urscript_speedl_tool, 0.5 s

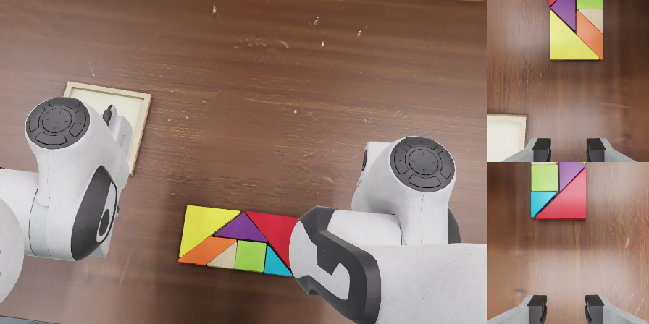R 185 893 215, -2 100 -1, 13 1 99, 30. L -196 890 263, 2 100 -1, -13 0 -99, 28. Camera 1020, 0 94 34, 100 0 0

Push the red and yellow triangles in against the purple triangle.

speedl(in_tool([0.001, 0.000, 0.000, 0.00, 0.00, 0.00]), a=5) # right
rq_move(156) # right
speedl(in_tool([0.000, 0.001, -0.001, 0.00, 0.00, 0.00]), a=5) # left
rq_move(157) # left
